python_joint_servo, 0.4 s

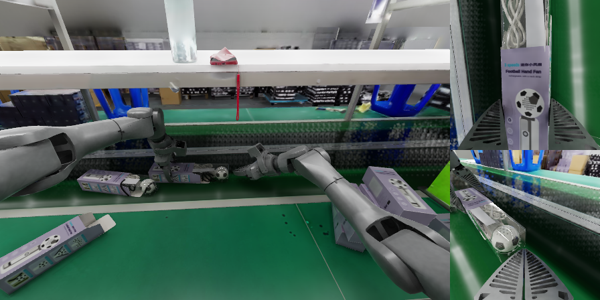R joints -40 -22 -26 -83 10 -43 37, 562 -22 40, 54 60 -59, 74 -67 0, 0. L joints -3 41 81 -67 8 25 -62, 573 278 37, 34 0 -94, -94 2 -34, 92. Base. Camera -118 31 577, 85 0 -52, -1 -100 0
right.servo_j([-0.693, -0.376, -0.447, -1.445, 0.173, -0.755, 0.644])
right.gripper.move(0.000)
left.servo_j([-0.045, 0.708, 1.411, -1.172, 0.141, 0.436, -1.083])
left.gripper.move(0.092)
base.move(0.000, 0.000, 0.000)

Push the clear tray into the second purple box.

right.servo_j([-0.685, -0.373, -0.461, -1.434, 0.171, -0.746, 0.657])
left.servo_j([-0.050, 0.715, 1.405, -1.179, 0.135, 0.435, -1.089])
left.gripper.move(0.078)
